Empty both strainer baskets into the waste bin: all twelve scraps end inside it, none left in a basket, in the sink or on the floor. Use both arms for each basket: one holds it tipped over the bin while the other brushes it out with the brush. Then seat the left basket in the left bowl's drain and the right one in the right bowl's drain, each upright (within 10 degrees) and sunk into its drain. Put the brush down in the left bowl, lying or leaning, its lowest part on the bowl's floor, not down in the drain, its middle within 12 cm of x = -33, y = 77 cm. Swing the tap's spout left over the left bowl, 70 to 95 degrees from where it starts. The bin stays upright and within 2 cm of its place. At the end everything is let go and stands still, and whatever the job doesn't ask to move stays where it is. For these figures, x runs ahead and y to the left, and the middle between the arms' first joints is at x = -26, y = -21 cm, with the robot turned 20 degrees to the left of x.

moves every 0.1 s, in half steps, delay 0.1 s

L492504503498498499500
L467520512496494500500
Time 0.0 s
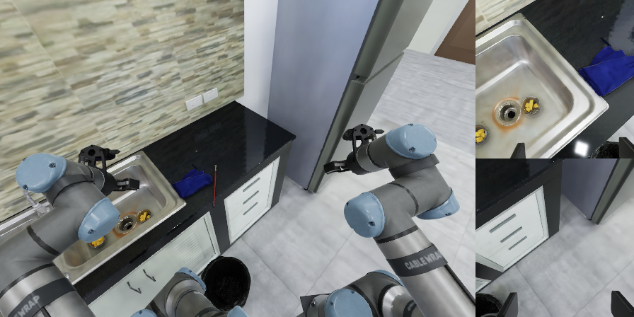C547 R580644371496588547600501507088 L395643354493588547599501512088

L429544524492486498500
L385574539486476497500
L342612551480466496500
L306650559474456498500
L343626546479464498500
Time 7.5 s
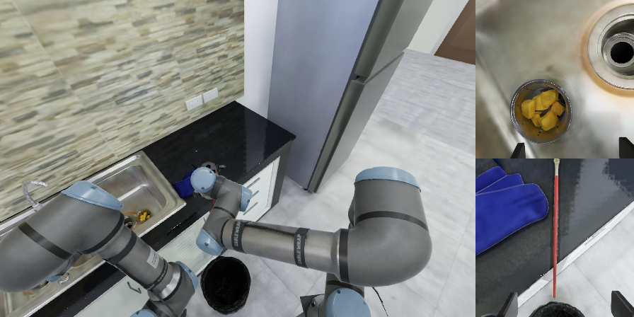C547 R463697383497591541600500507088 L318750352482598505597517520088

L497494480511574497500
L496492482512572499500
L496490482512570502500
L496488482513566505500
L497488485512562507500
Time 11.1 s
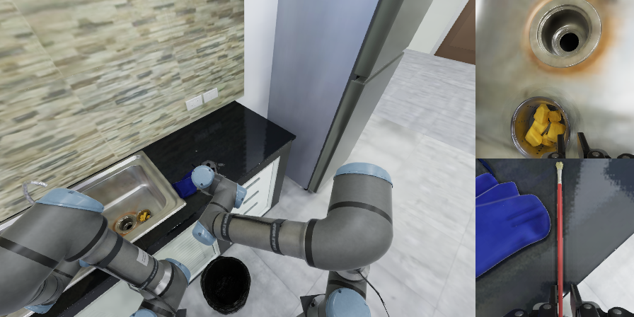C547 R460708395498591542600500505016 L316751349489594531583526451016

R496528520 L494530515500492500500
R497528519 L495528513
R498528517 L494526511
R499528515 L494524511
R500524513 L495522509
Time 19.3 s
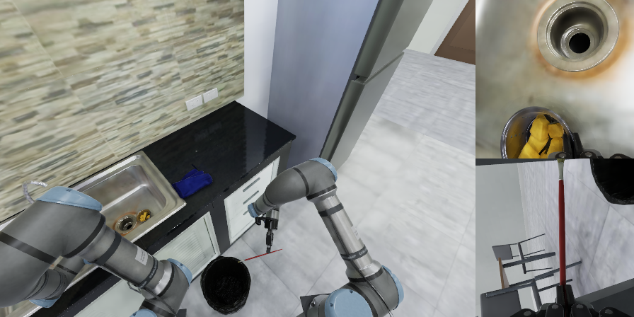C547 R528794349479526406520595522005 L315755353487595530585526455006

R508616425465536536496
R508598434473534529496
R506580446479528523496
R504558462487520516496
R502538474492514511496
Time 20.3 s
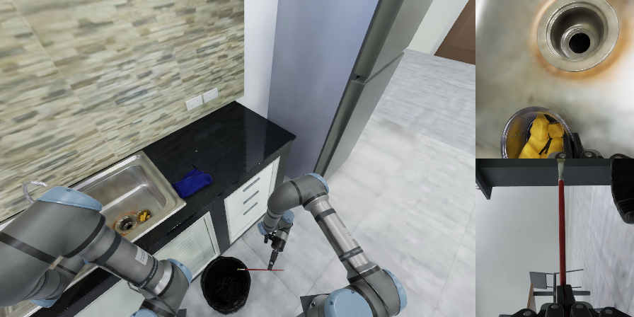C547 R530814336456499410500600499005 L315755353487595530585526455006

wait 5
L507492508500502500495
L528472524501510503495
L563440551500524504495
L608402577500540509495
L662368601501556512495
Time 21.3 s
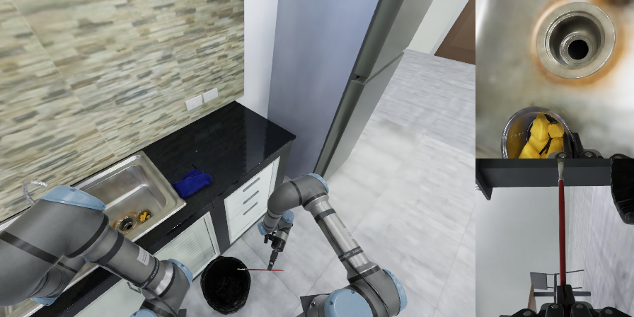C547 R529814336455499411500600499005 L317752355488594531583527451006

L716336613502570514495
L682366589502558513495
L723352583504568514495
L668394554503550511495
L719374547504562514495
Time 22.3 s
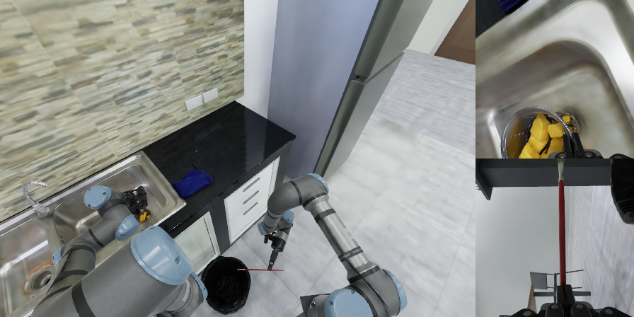C547 R530814336455499410500600499005 L379711376497592539532538413006

L685428466504552509495
L727420438507564513495
L754418408508574515495
L707436419507562513495
L720438392509568514495
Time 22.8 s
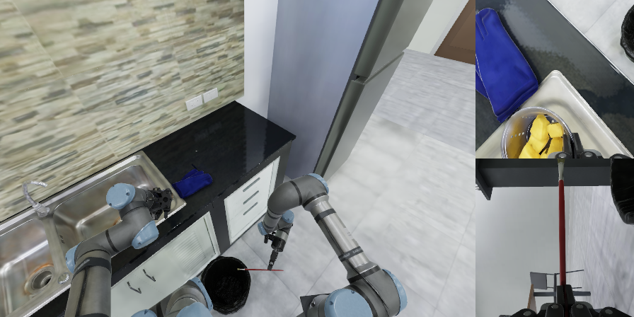C547 R529814336455499410500600499005 L412698369505591542500542409006

L711448374510570512495
L709454357511572513495
L690464354511568513495
L656476367511558510495
L611486396507544508495
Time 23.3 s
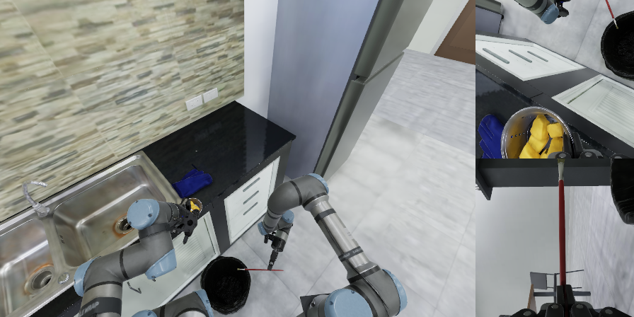C547 R529814336455499410500600499005 L441690353513589543468545417006

L570494431504528505495
L540498458501516503495
L521500477500508500495
L510502489
L504502493
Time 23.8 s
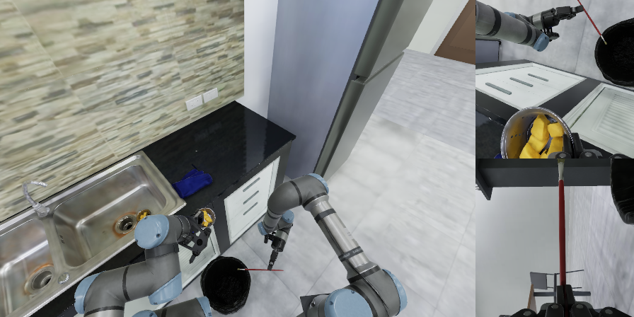C547 R529814336455499410500600499005 L455688341518588543452546425006

L502502496
hold
hold
hold
L498502504
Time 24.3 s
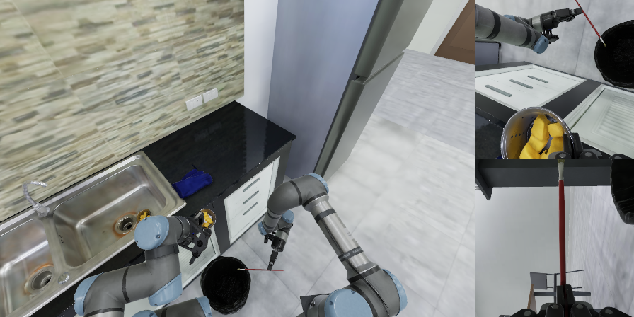C547 R529814336455499410500600499005 L455688340519588543452546426006

L497508510499502502495
L496514520498506504495
L493526535496510507495
L490538549495514509495
L490552562493516512495
L488568575491520513495
L490586583490524515495
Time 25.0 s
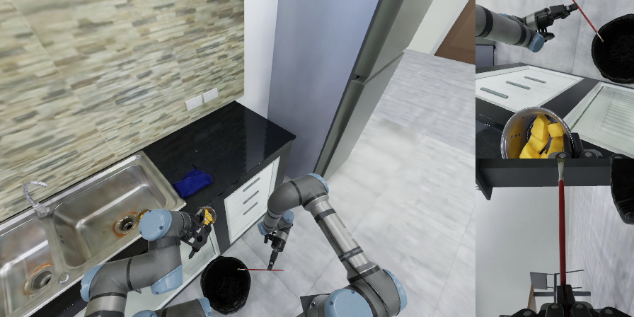C547 R529814336455499410500600499005 L454693346518590540447543427006

L493606591489526517495
L496626593488530519495
L501646593487532520495
L506668587487536520495
L511686578486538522495
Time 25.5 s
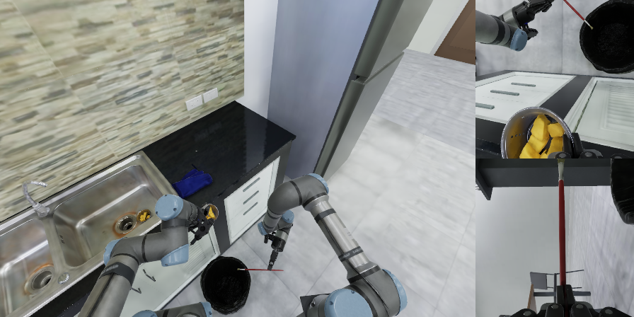C547 R529814336455499410500600499005 L453709359515594532433533433006

L517704567486540522495
L520720551483540523495
L525734534483542523495
L527744512483542523495
L530748491483544523495
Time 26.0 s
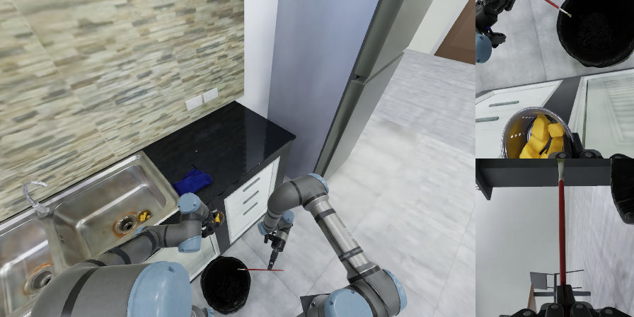C547 R529814336455499410500600499005 L456740368510597521418520446006

L527748469483544523495
L527744449485544524495
L523738431486542522495
L518726414486540522495
L513710403485538519495
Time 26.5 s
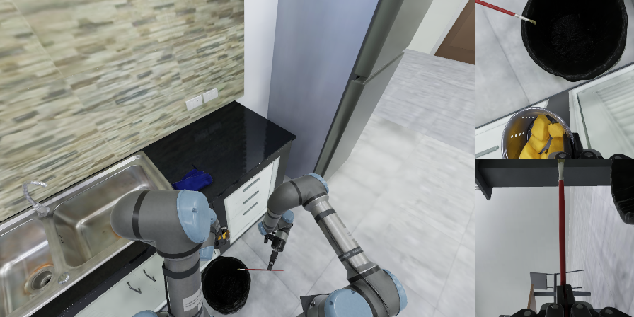C547 R529814336455499410500600499005 L460777364502599512406506465006

L507692395486536518495
L505672392487534516495
L499652394490532515495
L498630402491528513495
L495606411492524511495
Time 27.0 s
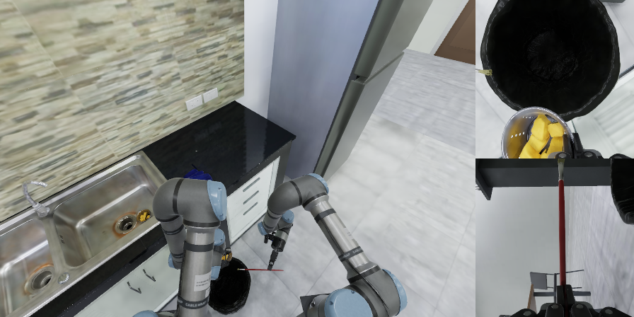C547 R529814336455499410500600499005 L461805348494600505402495483006

L495582427493518510495
L497558446496514507495
L497536467497508505495
L499522481
L498512490
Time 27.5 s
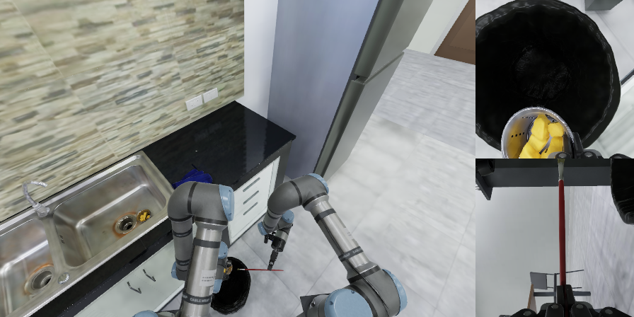C547 R529814336455499410500600499005 L460817338490599502401490493006

L500506496
hold
hold
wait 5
R489500499 L500496500508500511495
R479500500 L500492500517500524495
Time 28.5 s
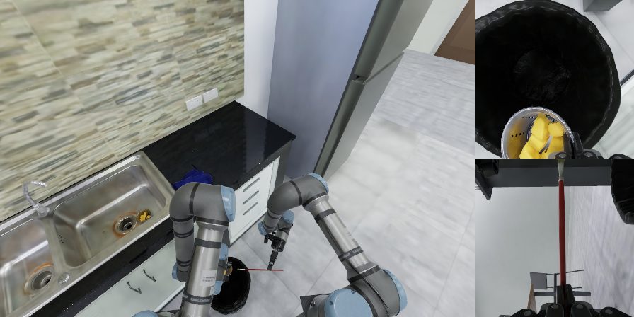C547 R529814336455499410500600499005 L460818337489599503401489493006

R469500499 L500490500523500537495
R462500500 L503488499528500546495
R457500500 L503486499530502550495
R454500501 L504484497531502553495
R454500501 L505484498533502553495
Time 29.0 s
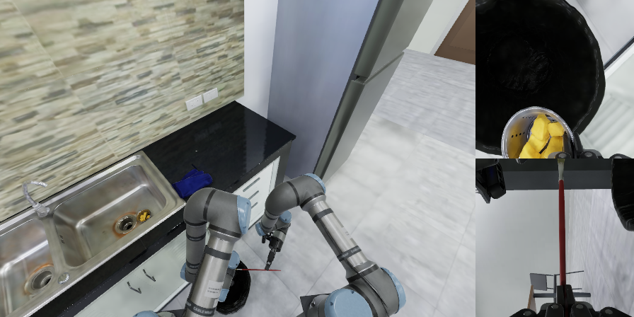C547 R525814336455499410500600499005 L460817337471595513404472491006

R454500501 L505484498533502553495
R454502501 L508484497533502553495
R455502499501502498496 L508484497533502553495
R455502499 L509486496533502553495
R455502499 L509486496533502553495
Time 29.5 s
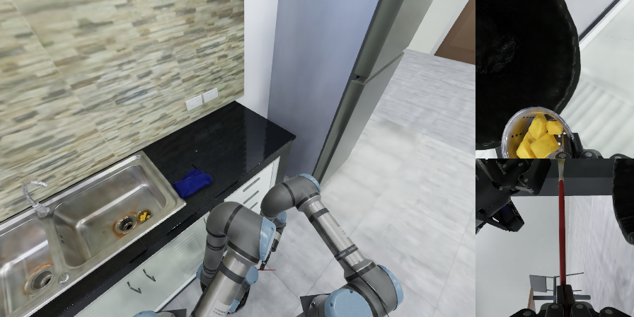C547 R518814336455499411500600499005 L461815337446579528416448485006

R455504504 L509488496529502544495
R456506511 L508490497522502536495
R463508514 L505492498516502526495
R465510515 L505494498512502520495
R464512517 L504496497510500519495
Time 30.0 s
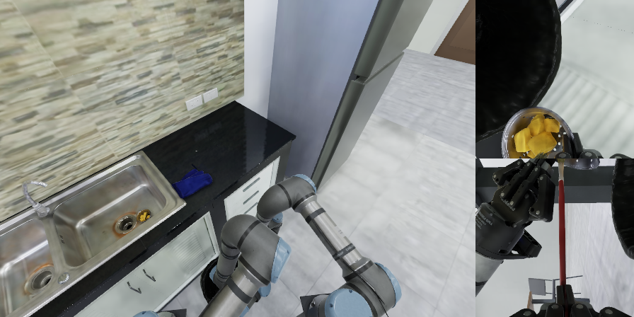C547 R512815337455500411501600500005 L462813336431561538429433477006

R469510515 L503496499508500515495
R479516509 L504496497510500519495
R492524503 L504496497513500523495
R502530496 L504496497516500526495
R507534495 L506496497516500529495
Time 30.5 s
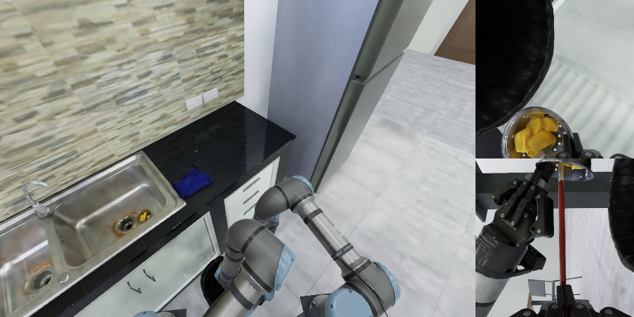C547 R508817339455500411501600500005 L463812336425552541436428474006

R515536490 L506494497515500531495
R523536487 L506494497517500532495
R528536485 L506494497517500532495
R529536484 L506494497516502529495
R521516491 L506496497516502526495
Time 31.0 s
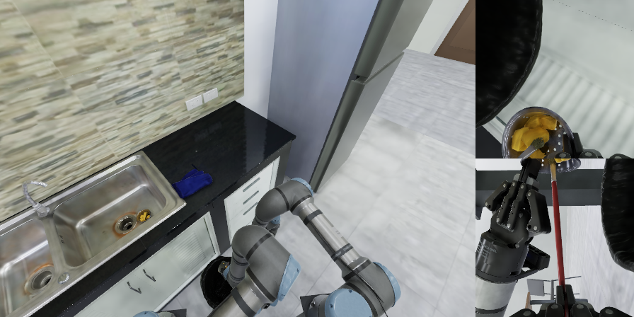C547 R510822338455500411501600500005 L463812335418536545448422467006

R513496498 L506496497512502524495
R505488503 L504498497510500519495
R501476507 L504498497509500518495
R498466512 L504498497510500516495
R498470512 L503498499507500513495
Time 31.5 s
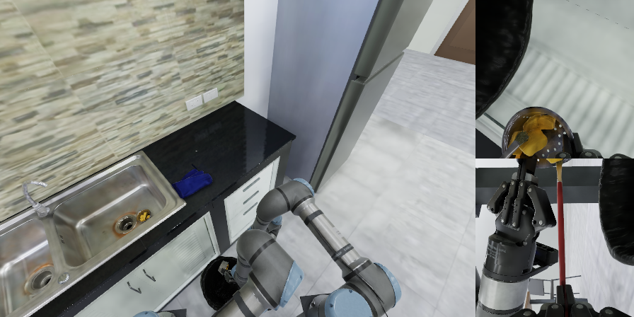C547 R512822337455500411501600500005 L464811335415523547457418462006

R490472515 L503498499507500513495
R481474519 L503498499506500514495
R473476522 L504498497508500515495
R470478523 L502498496508500515495
R474496520 L502498496509500514495
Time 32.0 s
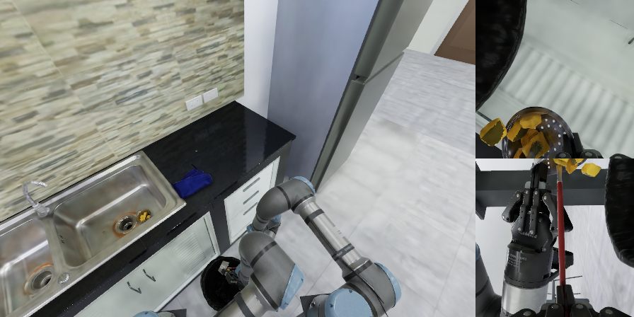C547 R511818340455500411501600499005 L465811335413514548463417458006

R478512516 L501498498507500513495
R482528513 L503498499507500513495
R485538508 L503500499505500512495
R498542499 L503500499506500510495
R510540494 L501500498504500509495
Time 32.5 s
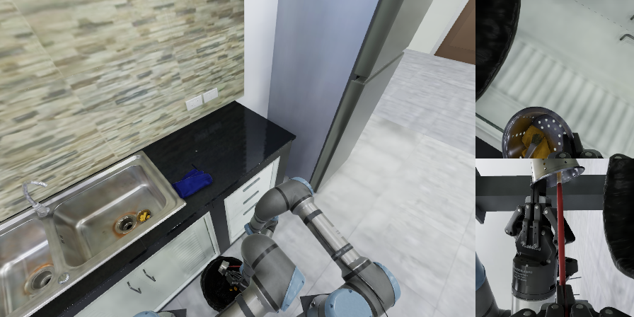C547 R507820342455500411501600500005 L465811335413507548468416455006

R513530493 L501500498503500506495
R519530490 L501498498503500506495
R524528488 L501498498503500506495
R522524489
R514506487
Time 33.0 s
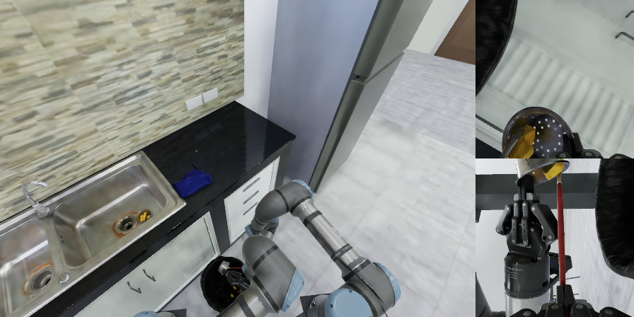C547 R509824341455500411501600500005 L466811334413502549472416453006

R505488487
R501476485
R496464486 L500500500499500502495
R491458486
R491456486 L500502500501500503495
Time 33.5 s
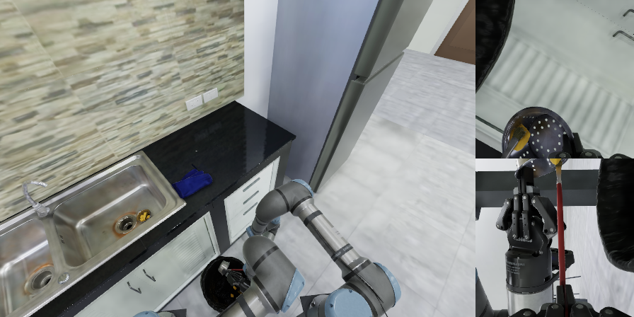C547 R510824339455500411501600499005 L466811334413501549473416452006

R484458492
R477462497 L501500498503500504495
R472466501
R473486504
R477506506
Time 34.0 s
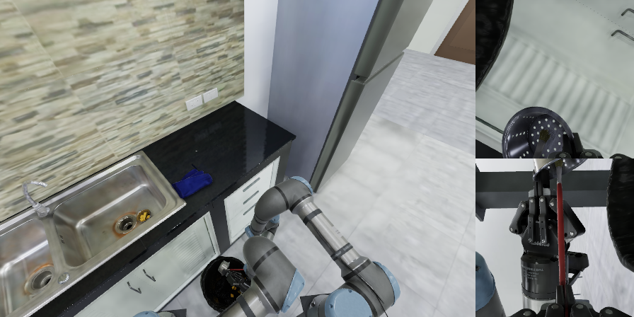C547 R508817338455500411501600500005 L466811334413499549474416452006

R484512505
R486524506
R489534503
R492530503
R499530497
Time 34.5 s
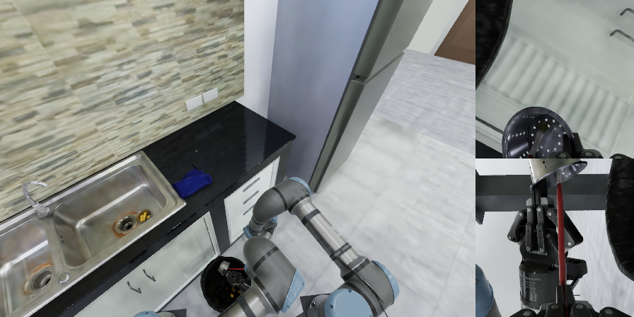C547 R505819339455500411501600500005 L466811334413498549475416452006

R509530491
R513526489
R518528487
R524530485
R521526486
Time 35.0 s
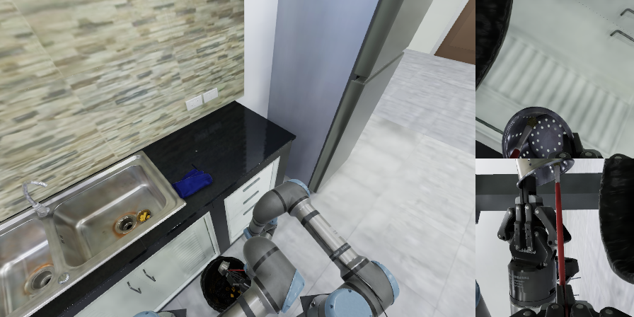C547 R506823338455500411501600500005 L466811334413498549475416452006

R528518485 L501500503499500497495
R533508484 L499500502498500495495
R532504485 L499500502497500494495
R535498485 L498500504496500491495
R538496484 L498500504496500491495
